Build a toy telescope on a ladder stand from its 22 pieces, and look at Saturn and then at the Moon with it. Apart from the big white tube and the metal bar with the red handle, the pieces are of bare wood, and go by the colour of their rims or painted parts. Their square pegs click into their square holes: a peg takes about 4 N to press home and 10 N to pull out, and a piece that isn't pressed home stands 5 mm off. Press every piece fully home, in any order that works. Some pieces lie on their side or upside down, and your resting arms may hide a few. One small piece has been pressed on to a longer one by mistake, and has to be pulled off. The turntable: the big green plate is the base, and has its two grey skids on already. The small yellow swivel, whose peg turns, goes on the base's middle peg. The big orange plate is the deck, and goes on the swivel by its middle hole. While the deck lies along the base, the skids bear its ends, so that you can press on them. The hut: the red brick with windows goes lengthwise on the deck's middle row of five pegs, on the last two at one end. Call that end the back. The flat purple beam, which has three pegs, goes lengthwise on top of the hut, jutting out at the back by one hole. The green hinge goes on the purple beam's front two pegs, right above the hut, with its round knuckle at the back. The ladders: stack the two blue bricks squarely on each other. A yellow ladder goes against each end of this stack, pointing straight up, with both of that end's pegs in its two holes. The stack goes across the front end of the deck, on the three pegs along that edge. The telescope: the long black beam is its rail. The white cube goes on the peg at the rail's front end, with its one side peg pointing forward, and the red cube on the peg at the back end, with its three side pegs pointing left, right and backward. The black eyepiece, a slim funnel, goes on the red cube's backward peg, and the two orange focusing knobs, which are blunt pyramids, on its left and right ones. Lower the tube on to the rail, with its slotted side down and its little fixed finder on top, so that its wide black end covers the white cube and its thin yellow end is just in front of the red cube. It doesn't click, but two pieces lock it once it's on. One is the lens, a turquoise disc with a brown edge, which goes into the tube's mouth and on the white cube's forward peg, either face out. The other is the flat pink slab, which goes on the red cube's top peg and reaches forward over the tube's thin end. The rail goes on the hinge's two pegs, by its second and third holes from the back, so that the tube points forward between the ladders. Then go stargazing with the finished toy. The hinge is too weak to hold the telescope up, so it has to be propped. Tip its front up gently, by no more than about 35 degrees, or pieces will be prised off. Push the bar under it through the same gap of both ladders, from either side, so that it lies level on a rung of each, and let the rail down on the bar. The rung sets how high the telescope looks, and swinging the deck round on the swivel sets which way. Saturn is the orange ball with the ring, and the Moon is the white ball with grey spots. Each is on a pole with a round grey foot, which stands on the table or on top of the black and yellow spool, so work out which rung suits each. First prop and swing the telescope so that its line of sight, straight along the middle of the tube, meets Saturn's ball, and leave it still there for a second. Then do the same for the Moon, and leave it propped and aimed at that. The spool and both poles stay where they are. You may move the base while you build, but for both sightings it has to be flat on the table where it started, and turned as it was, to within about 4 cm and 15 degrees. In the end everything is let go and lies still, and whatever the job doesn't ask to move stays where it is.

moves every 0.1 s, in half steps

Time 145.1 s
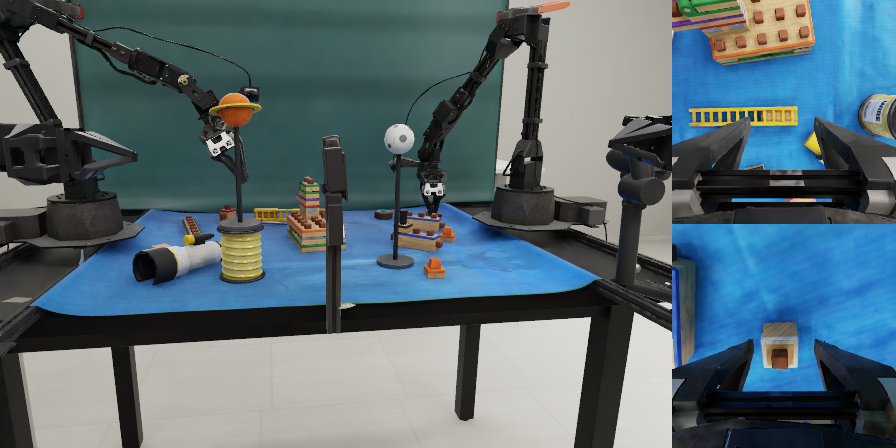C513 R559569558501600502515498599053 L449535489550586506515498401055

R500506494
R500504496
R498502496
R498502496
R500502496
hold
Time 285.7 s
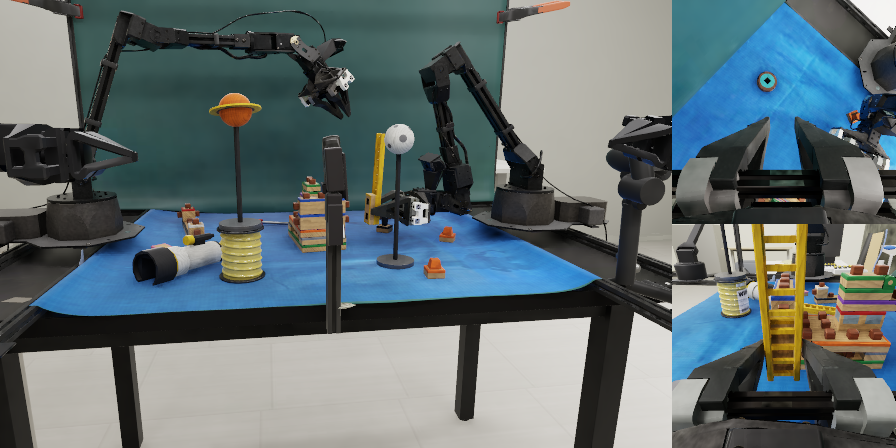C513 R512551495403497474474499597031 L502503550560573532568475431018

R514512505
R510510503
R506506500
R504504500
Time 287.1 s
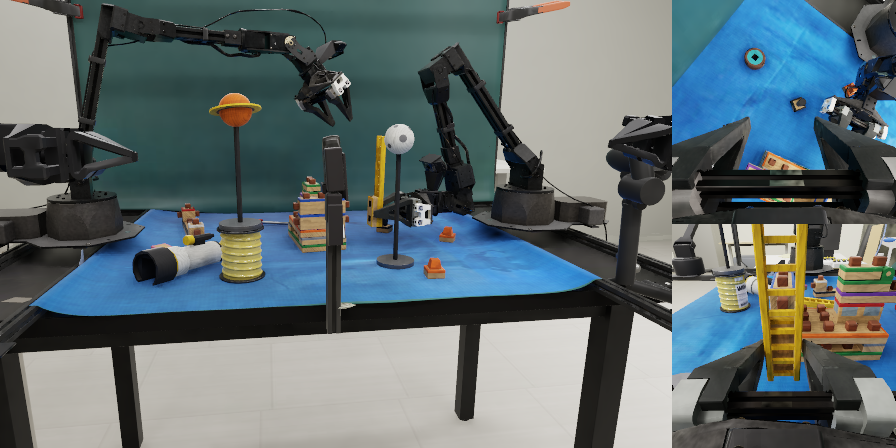C513 R514552495403500475475500597031 L500507535558577528563480425055

L496540426503516510500
L494540422503518510500
L490542421504518508500
L488542423504518508500
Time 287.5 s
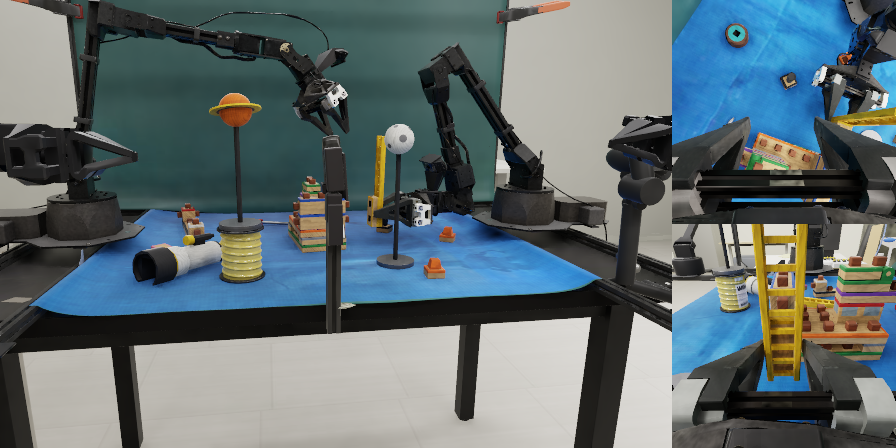C513 R514552495403500475475500597031 L498513522556579524556485419055

L486542425504518508500
L482546425503518510500
L480546425505520510500
L478546427505520510500
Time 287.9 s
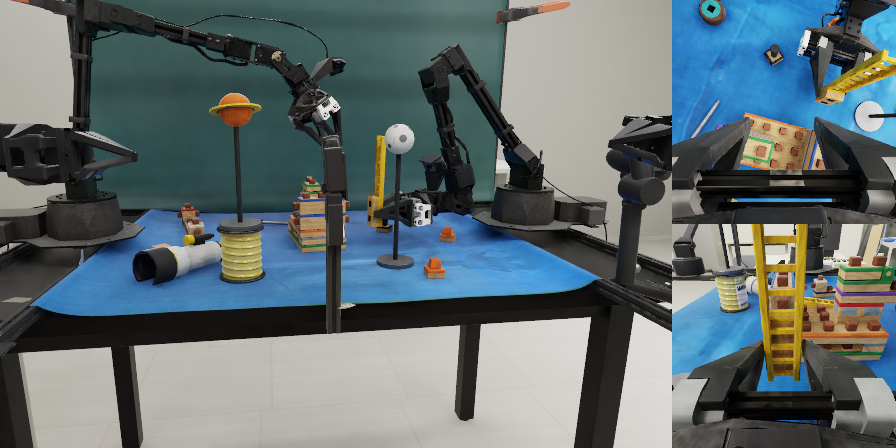C513 R514552495403500475475500597031 L494520510554582520548489413055

L472548428505520510500
L472548430505520510500
L468552430505520510500
L470552434505520510500
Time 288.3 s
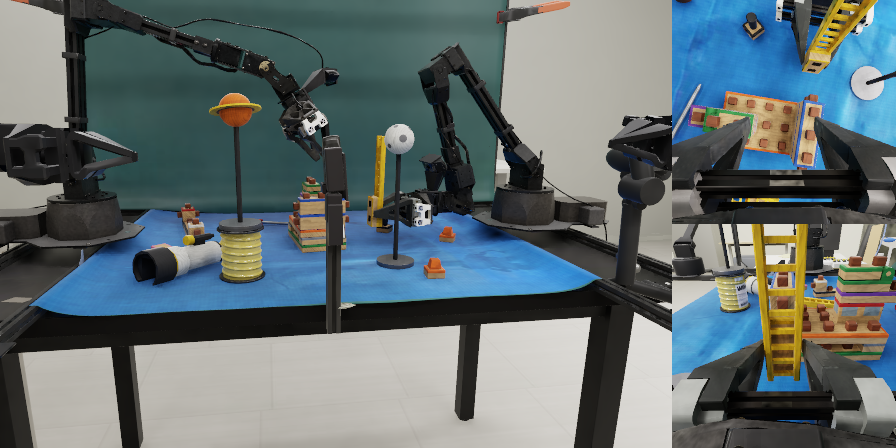C513 R514552495403500475475500597031 L489526498552584516538494408055

L471548442505518510500
L476540457504514508500
L482536467504512506500
L485534473502510506500
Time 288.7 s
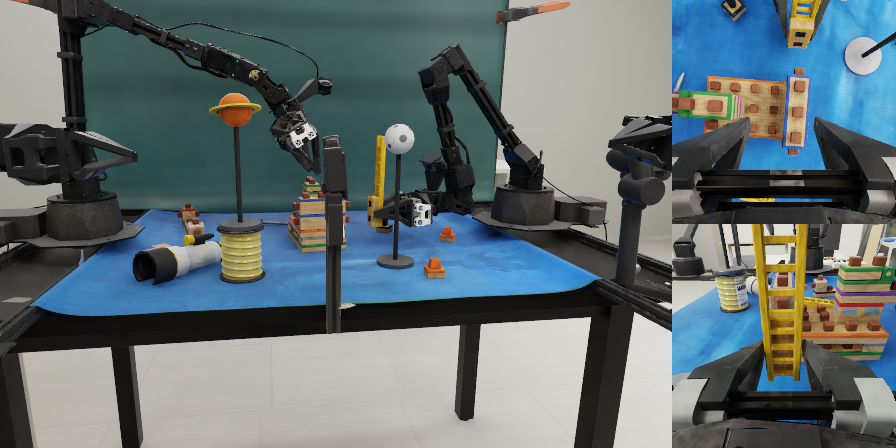C513 R514552495403500475475500597031 L485531491550585514531497405055

L487532477502508504500
L489532479502508506500
L493528482502506504500
L493526482502506504500
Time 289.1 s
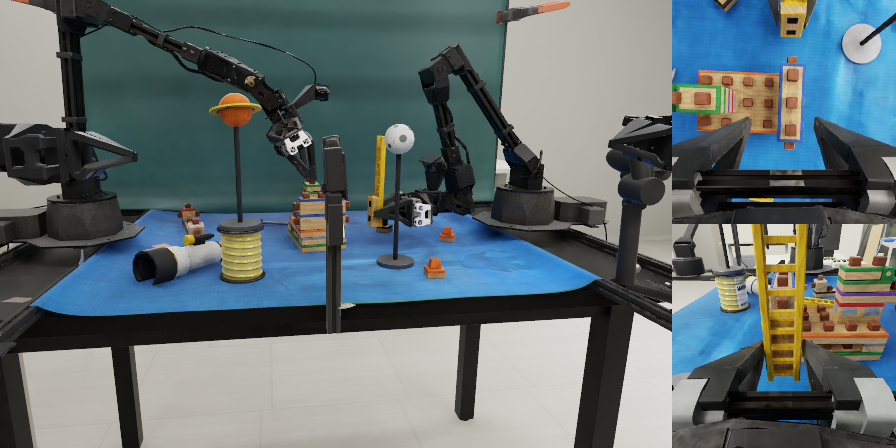C513 R514552495403500475475500597031 L483534488550586513528498404055

L493528484502506504500
L493528484502506506500
L491526485502506506500
L495522488
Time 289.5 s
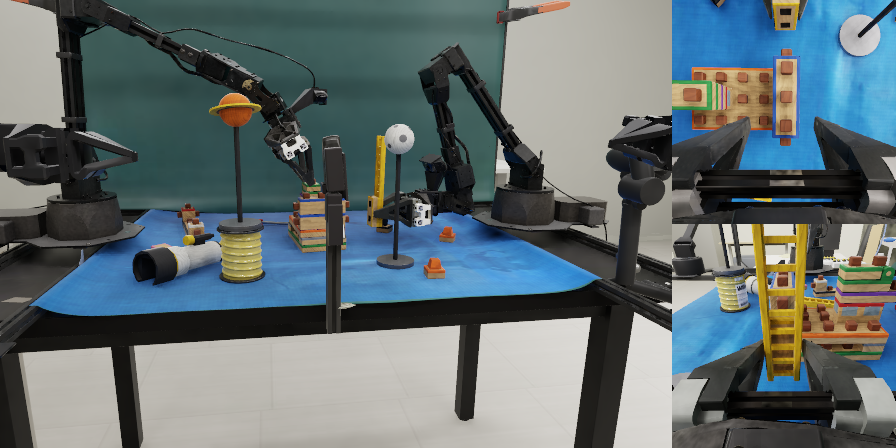C513 R514552495403500475475500597031 L482536487549586513526499403055

L496518492
L498516494
L498516494
L496516494
L496518494
L498514496
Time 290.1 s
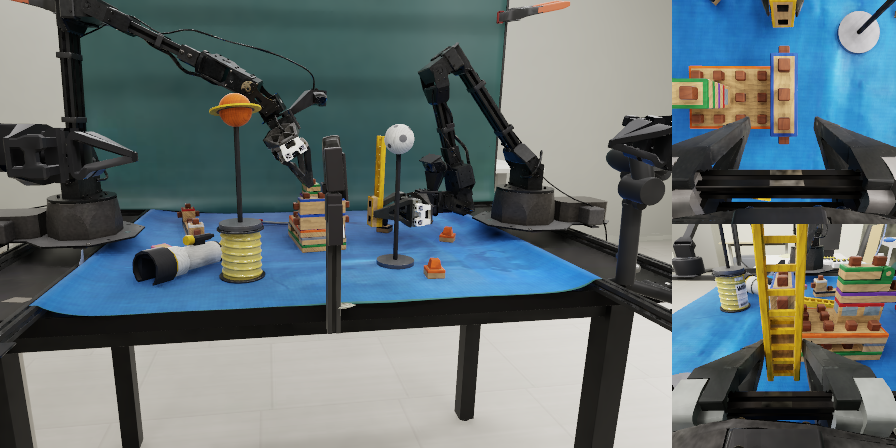C513 R514552495403500475475500597031 L482537486549586512525500403055

L498512498
L500508500
L500510500
L500508500
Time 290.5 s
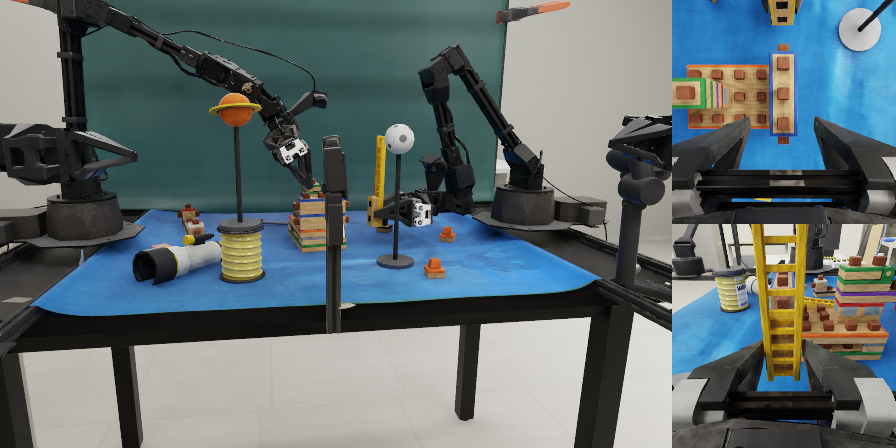C513 R514552495403500475475500597031 L482538486549587512525500403055

hold
hold
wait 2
L514518503500500498496
L526530503
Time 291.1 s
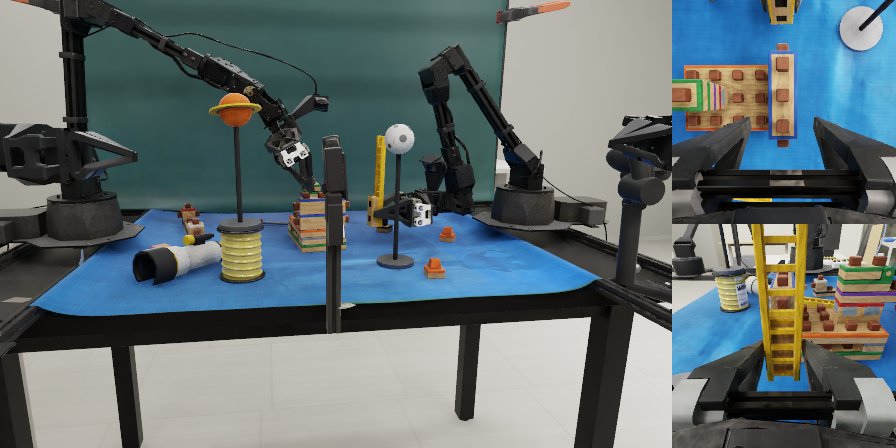C513 R514552495403500475475500597031 L483540486548587512524500403054

L526530505
L526522507
L526516507
L524514507
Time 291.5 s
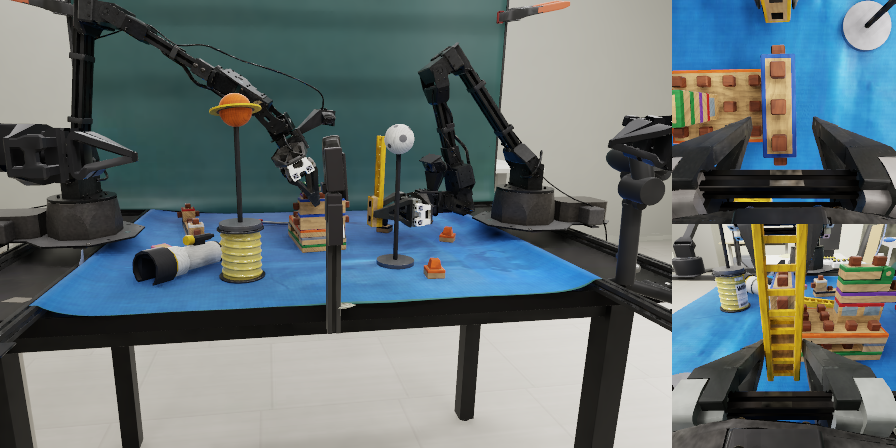C513 R514552495403500475475500597031 L485546486548587512523501403052

L520504509500498494500
L518500509
L516500509
L514506509
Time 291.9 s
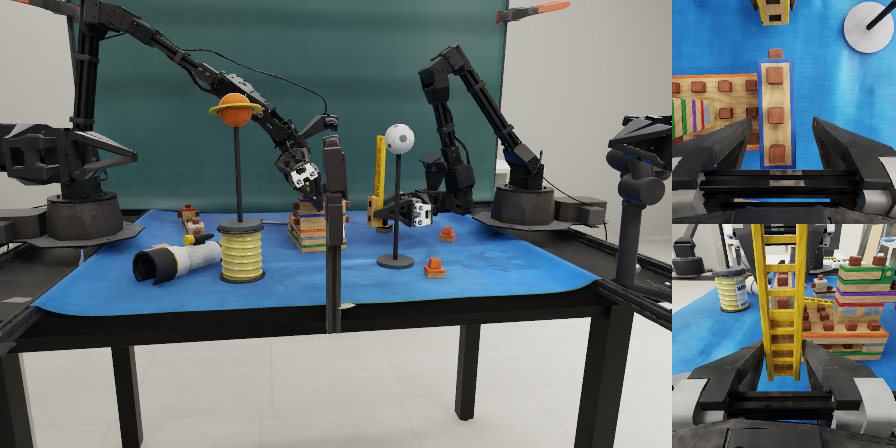C513 R514552495403500475475500597031 L487549486548587512522501403052

L518504509
L517502511
L515496511498496496500
L511494511
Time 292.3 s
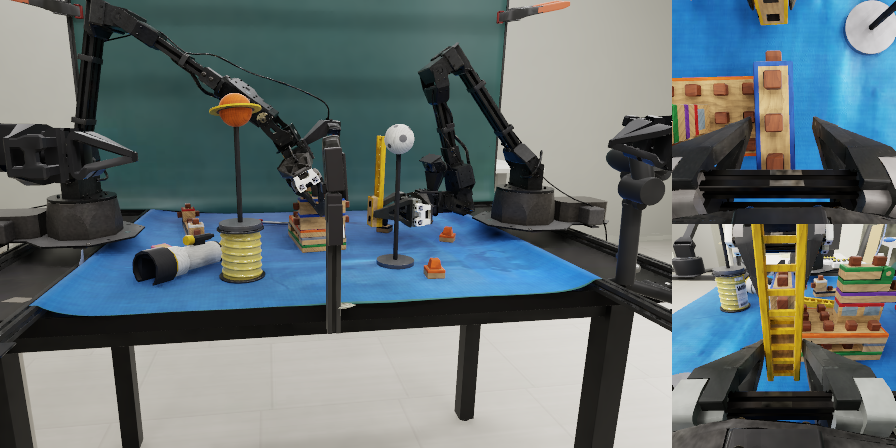C513 R514552495403500475475500597031 L488551486548587512522501403052

L509490511
L507490510500496496500
L509488511
L507488510
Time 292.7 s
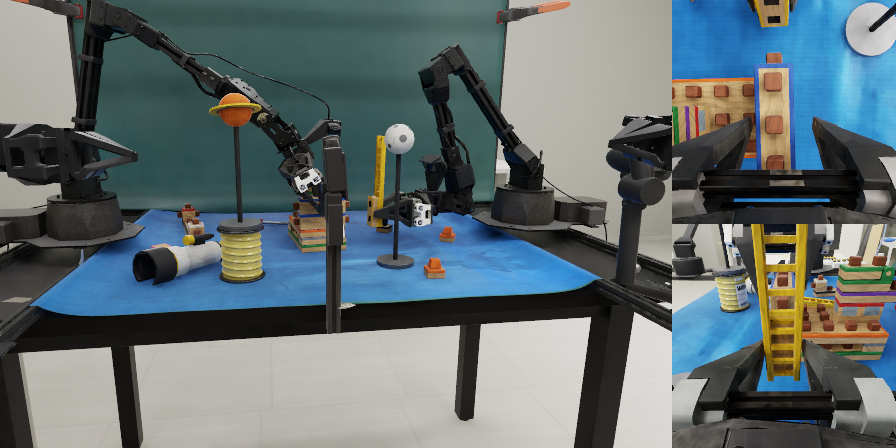C513 R514552495403500475475500597031 L489551486549586512523501403052

L506490508
L504494506
L504492504
L502494502
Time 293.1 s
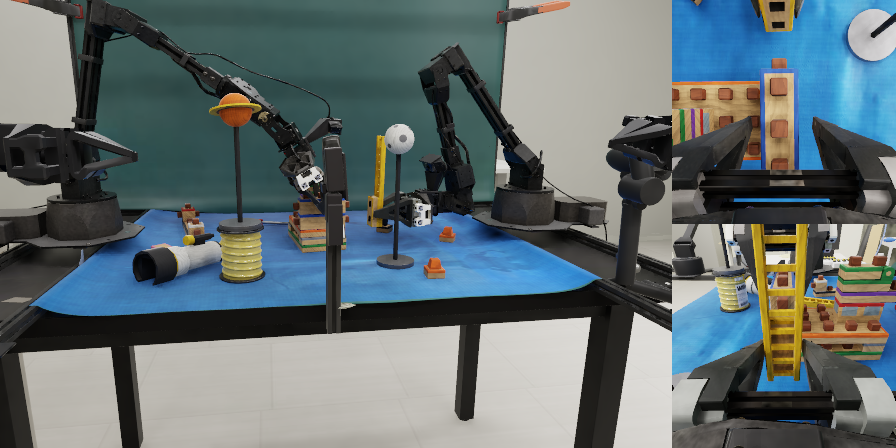C513 R514552495403500475475500597031 L489550487549586513524500403052

L502496500
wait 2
L500498500498500500468
L500498500498500500468
L500498500500500500480
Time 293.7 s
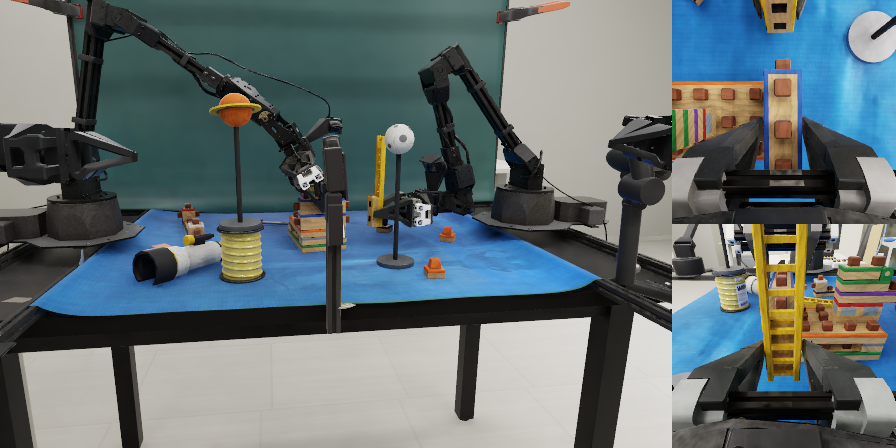C513 R514552495403500475475500597031 L489550487549586512525500403031

L500498498500500500490
L500498498500500500490
L500498500500500500490
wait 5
R486500495
R474500493
R472498490
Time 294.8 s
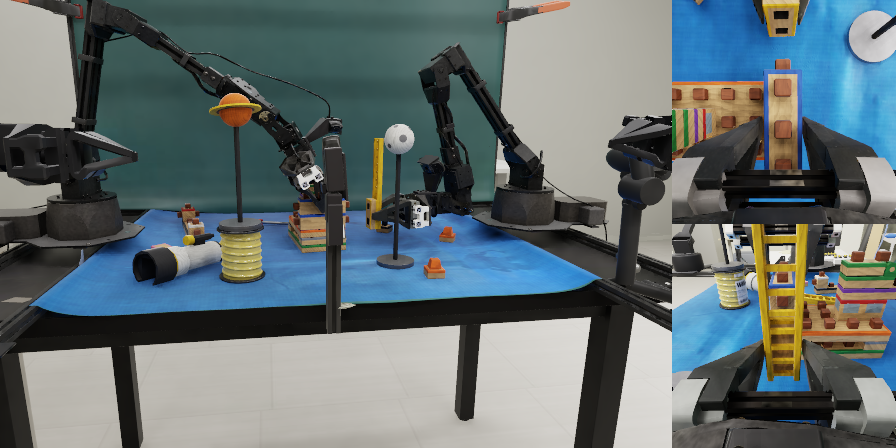C513 R512553495403502475475500597031 L489550487549586512525500403031

R472494492
R472490494
R472488494
R474490495
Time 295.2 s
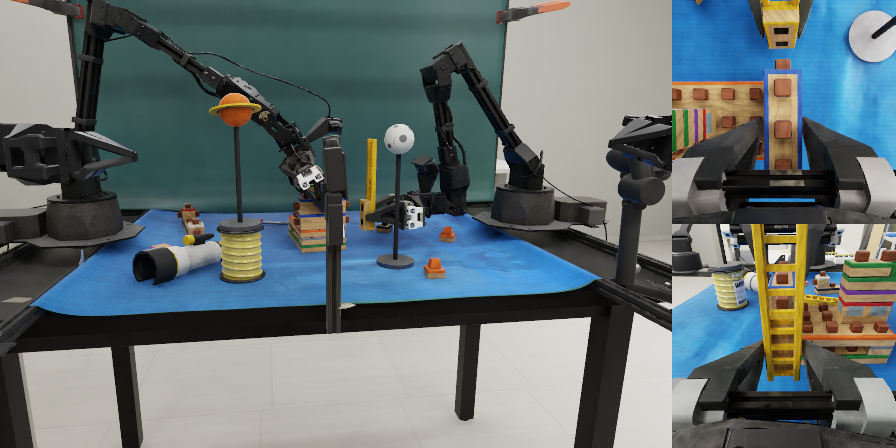C513 R509554494403502475475500597031 L489550487549586512525500403031

R474488493
R474490495
R478488495
R484488497
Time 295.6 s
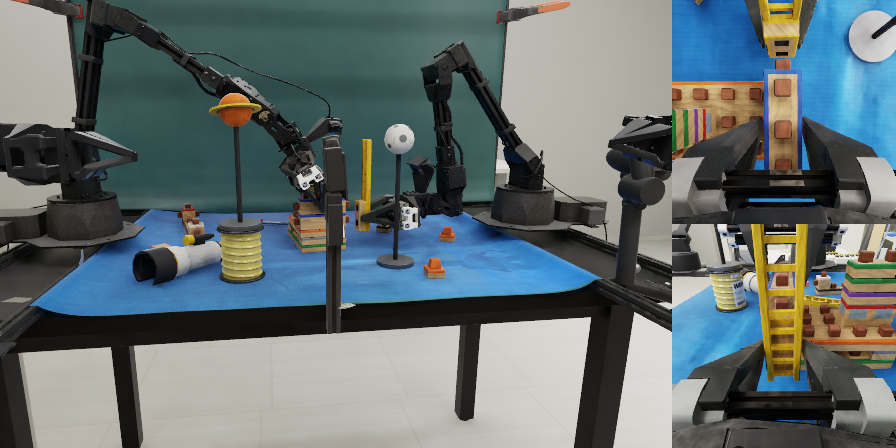C513 R507554493403502475475500597031 L489550487549586512525500403031

R488488497
R490486497
R490488499
R490488499
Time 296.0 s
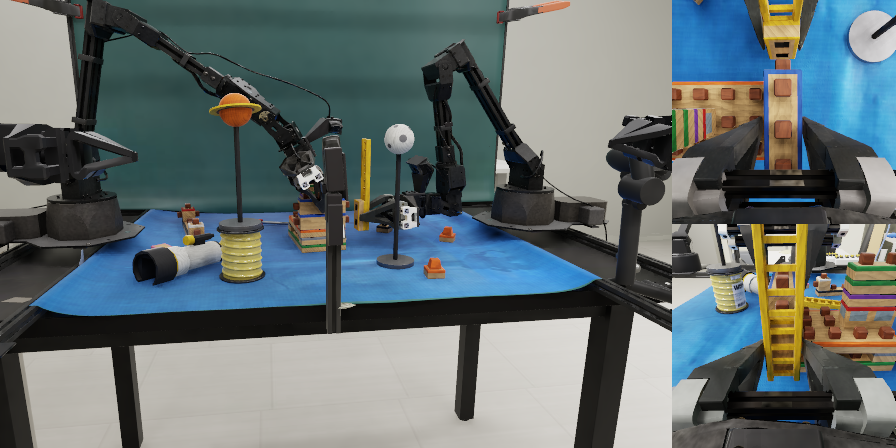C513 R506553493403502475475500597031 L489550487549586512525500403031

R492490500
R496496500
hold
hold
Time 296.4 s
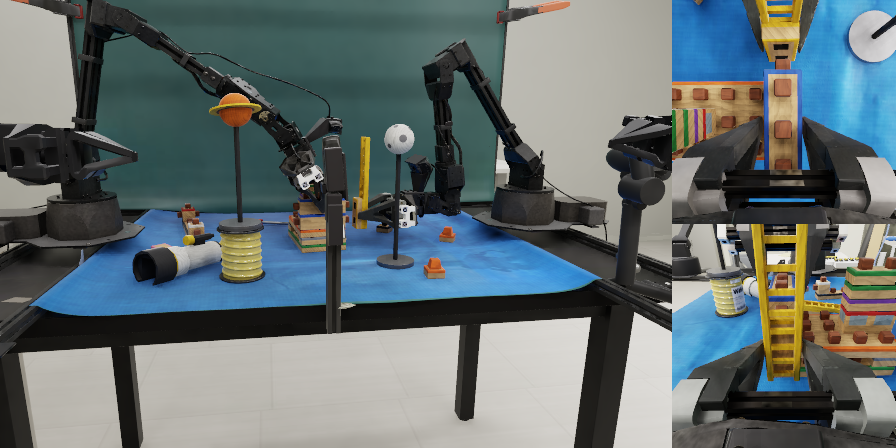C513 R505552493403500475475500597031 L489550487549586512525500403031

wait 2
R494494496
R484488493500502498490
R484492493
R488498495
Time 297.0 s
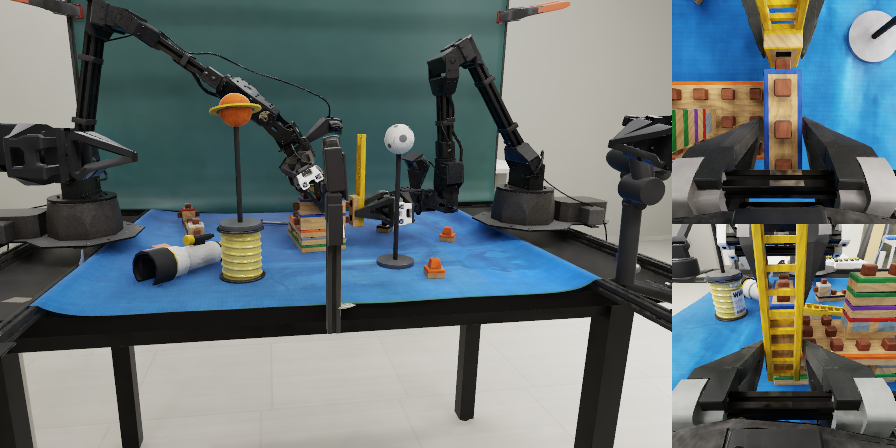C513 R503551492403501476476501597031 L489550487549586512525500403031

R490500499
R492498500
R494500502
R496500500
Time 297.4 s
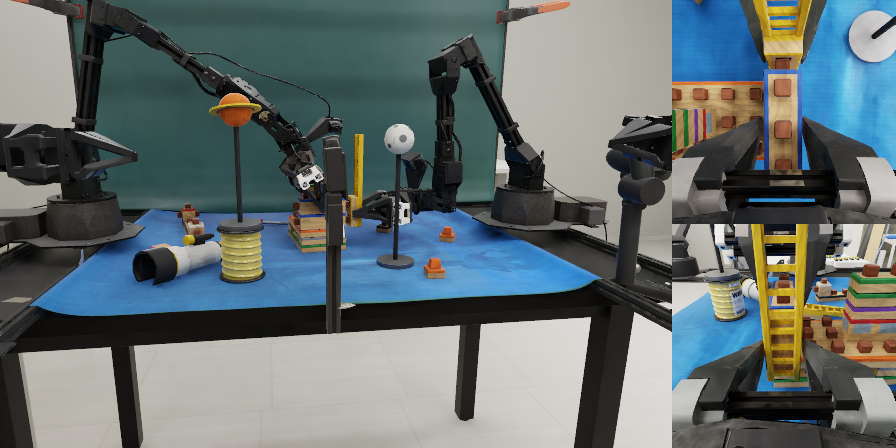C513 R502551492403502476476501597031 L489550487549586512525500403031

hold
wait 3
R492500500
R488498497
R486498497
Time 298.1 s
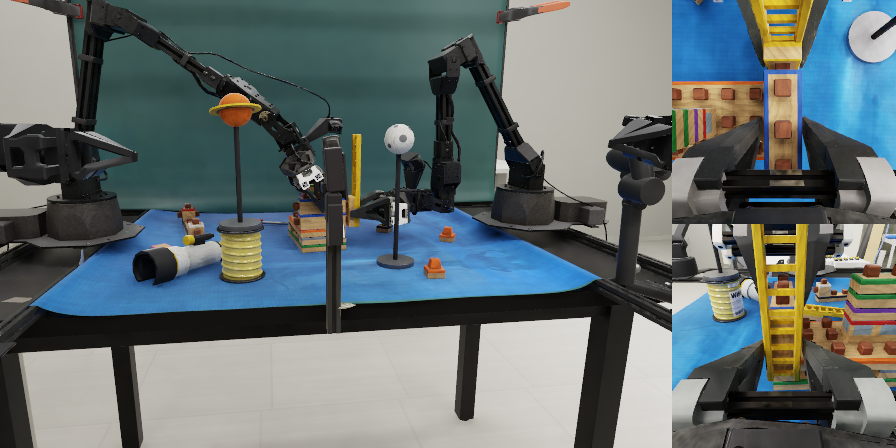C513 R501551491403502476476500597031 L489550487549586512525500403031

R488498495
R488500495
R486498495
R484498497
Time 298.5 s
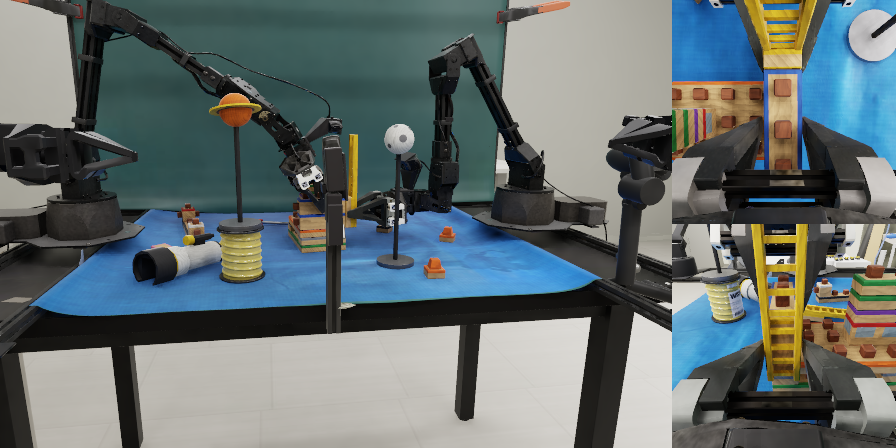C513 R499551491403502476476500597031 L489550487549586512525500403031

R484496495
R482496495
R480496495
R482496497
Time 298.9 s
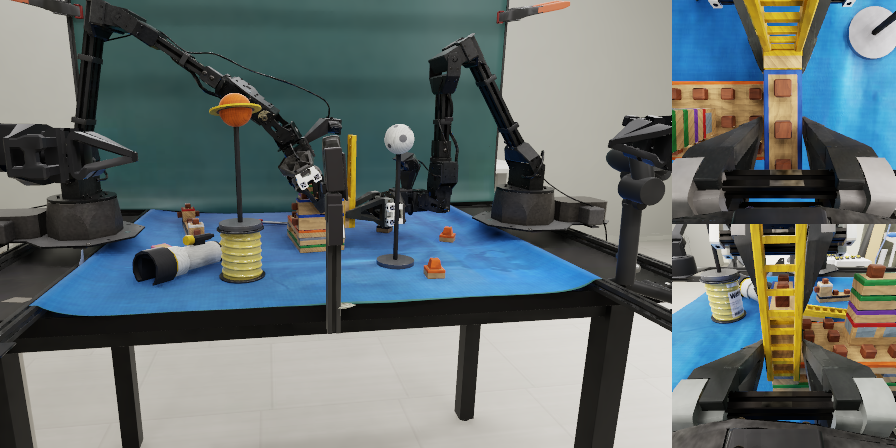C513 R499551491403503476476500597031 L488550487548587512524500403031

R484496497 L506498502
R486496497 L508498502
R486496497 L508498502
R484496497 L508500502
R486496497 L506500502
R492496498 L508500502
R496496500 L508498502
R502496502 L508500502
R508498502 L508500502
R510498505 L508500502
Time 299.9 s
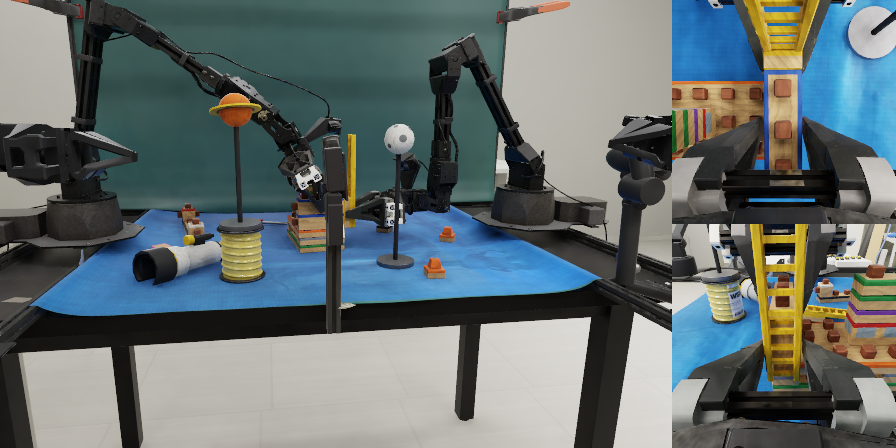C513 R499551490403502476476501597031 L489550487549587512525500403031

R508498504 L506500504
R506500504 L504502502
R506500504 L504502502
R504500504
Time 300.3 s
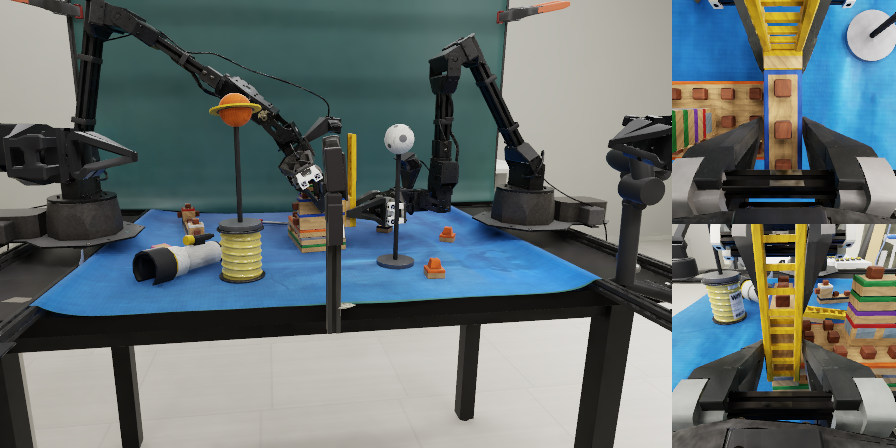C513 R499551490403502476476501597031 L489550487549586512525499403031

R504500504 L502502502
R502500504
hold
hold
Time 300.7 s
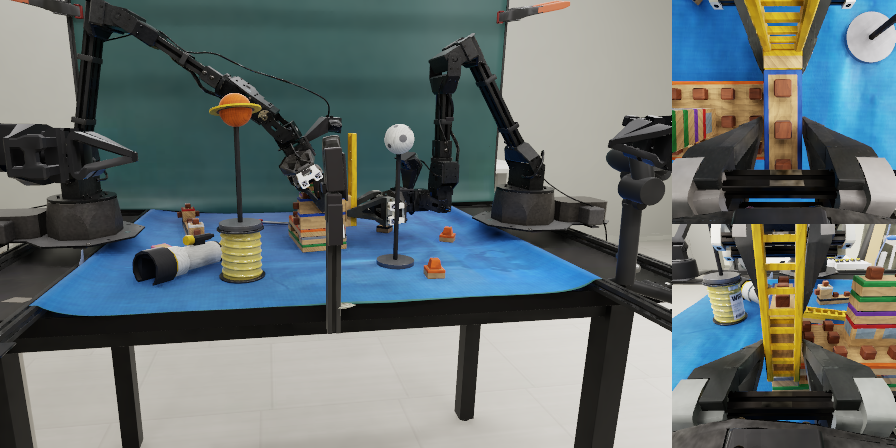C513 R500551491403501476476501597031 L489550487550586512525499403031

hold
L500504502
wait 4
L500502500500500500514
L500500500500500500513
L498502500500500502509
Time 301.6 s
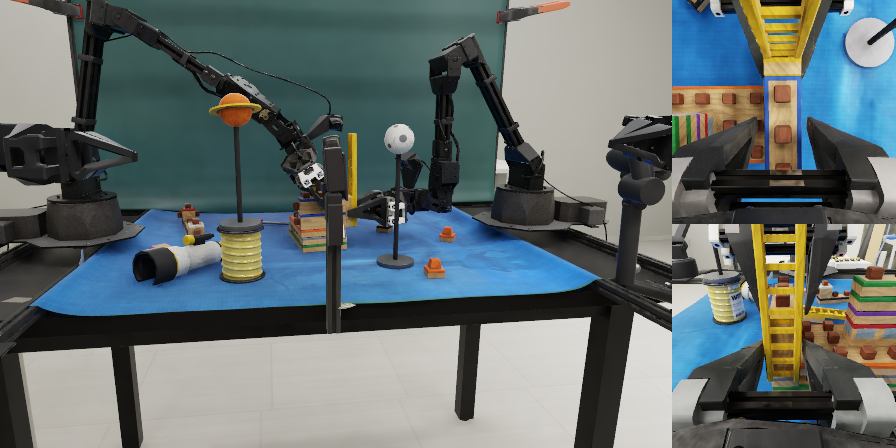C513 R500551491403501476476501597031 L490549487551585512524500403042

L492508498
L492508498
L492508498
L484490495
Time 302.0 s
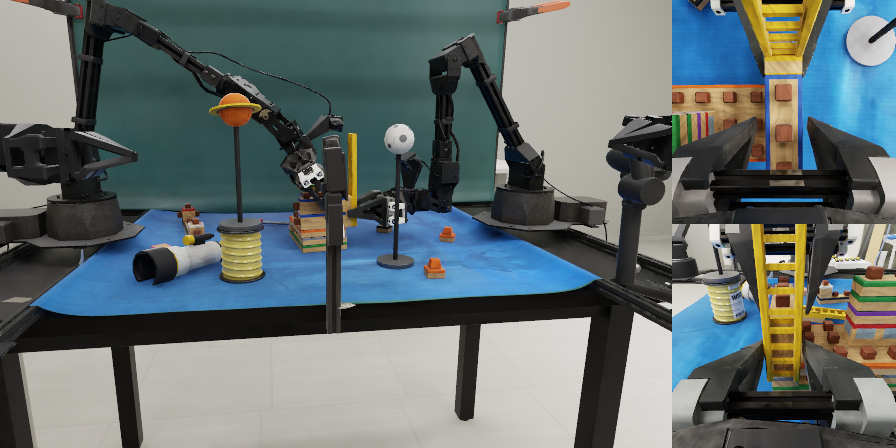C513 R500551491403502476476501597031 L490549487550586513524500403042

L474472493
L468454490498498500500
L467442490496494498500
L463448488488482503514
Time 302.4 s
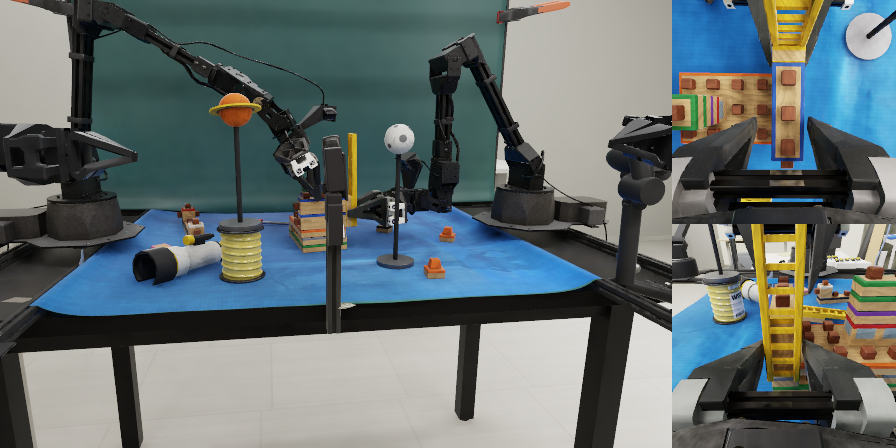C513 R500551491403502476476501597031 L485543487548587513528499404045

L461456488481472509514
L463462486477468511508
L469458486477466509500
L469460486477464509500
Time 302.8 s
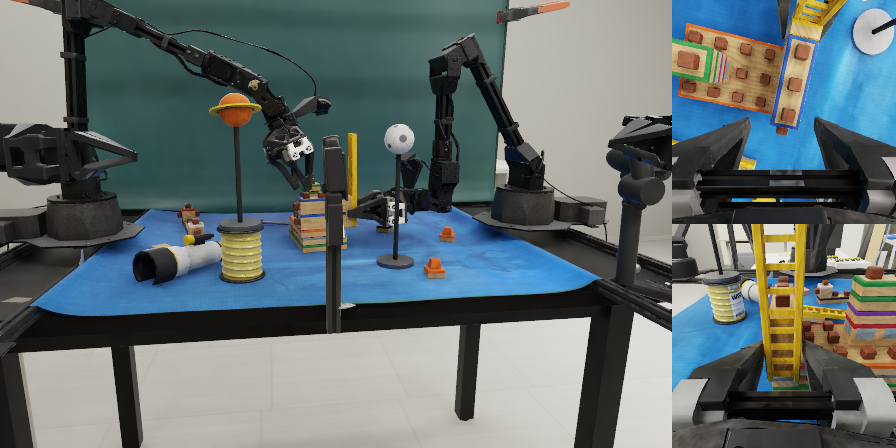C513 R500551491403502476476501597031 L479539486538592510548490413055

L469460484477464509500
L469462484477466509500
L469466488477466509500
L468472494479466511500
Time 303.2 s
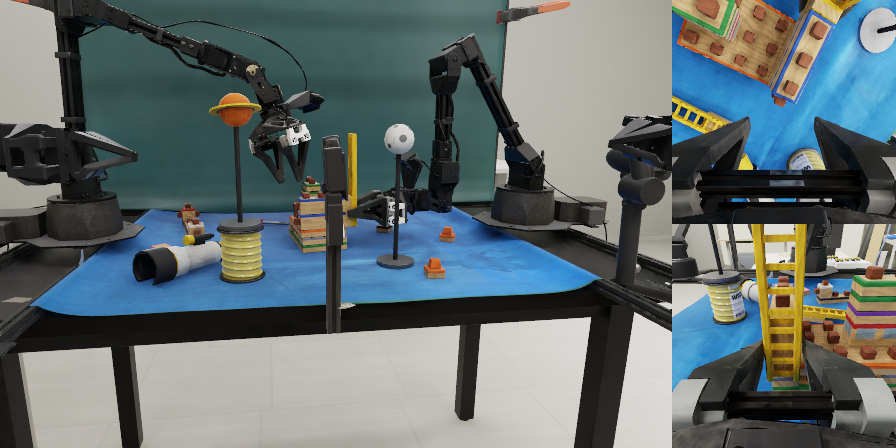C513 R500551491403502476476501597031 L473535483529596504566483427055

L466478500479464513500
L466486502479464513500
L466492506479464515500
L465500510477464515500
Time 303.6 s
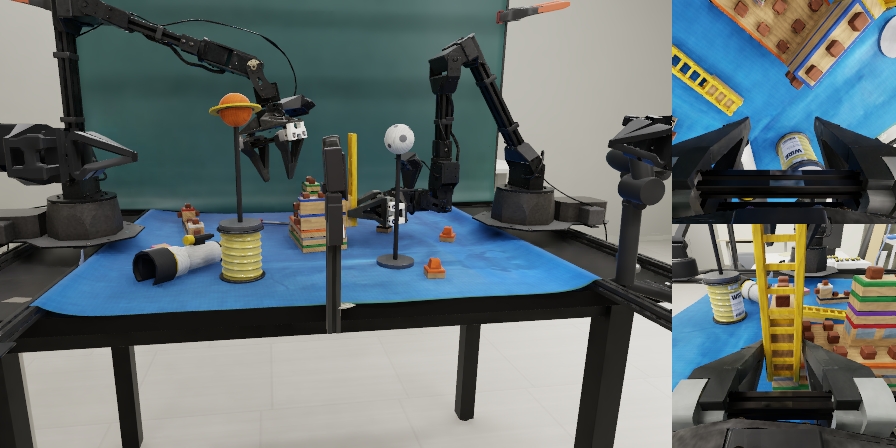C513 R500551491403502476476501597031 L467534483519598497582483446055

L465508512477464515500
L463520518477464515500
L459530520477464517500
L457542524477464517500
